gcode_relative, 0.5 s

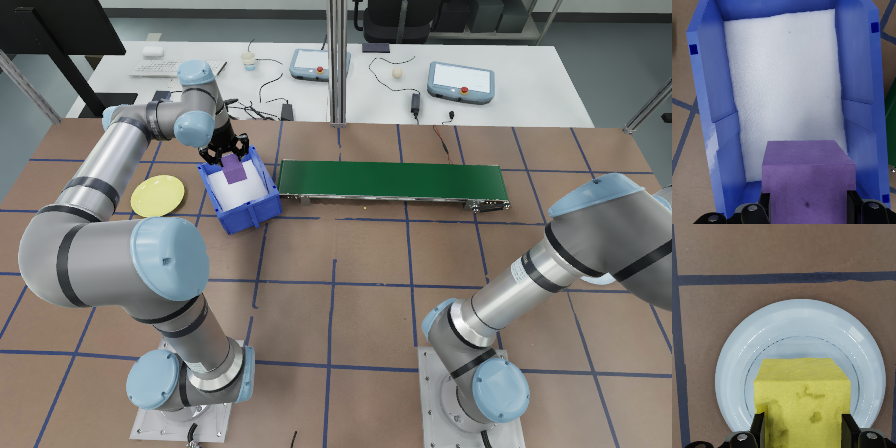R 418 -839 95, 0 0 -100, 0 100 0, 50. L 588 307 234, 1 0 -100, 41 -91 0, 50. Camera -93 -31 1028, 52 2 -85, 3 -100 -1

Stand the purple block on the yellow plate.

T1 G91 G1 X-0.2 Y-0.7 Z-0.1 A0.0 B0.0 C-0.1 S9.8
T2 G91 G1 X35.3 Y176.1 Z-34.1 A0.0 B0.1 C14.0 S9.4
